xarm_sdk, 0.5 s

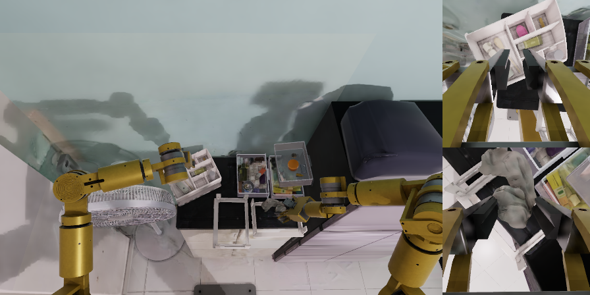R 398 -217 151, 30 18 -94, 77 -62 12, 44. L 547 186 253, 31 0 -95, 8 -100 3, 17. Camera 57 56 1273, 50 -2 -87, -1 -100 1
right.set_servo_cartesian([398.3, -217.1, 151.1, 172.6, -19.1, 53.6])
right.set_gripper_position(410)
left.set_servo_cartesian([547.4, 186.1, 252.9, 178.3, -17.8, 5.0])
left.set_gripper_position(156)

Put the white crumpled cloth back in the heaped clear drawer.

right.set_servo_cartesian([463.0, -191.9, 152.4, 170.6, -20.3, 44.1])
right.set_gripper_position(369)
left.set_servo_cartesian([547.4, 186.1, 253.1, 178.3, -17.8, 5.0])
left.set_gripper_position(151)
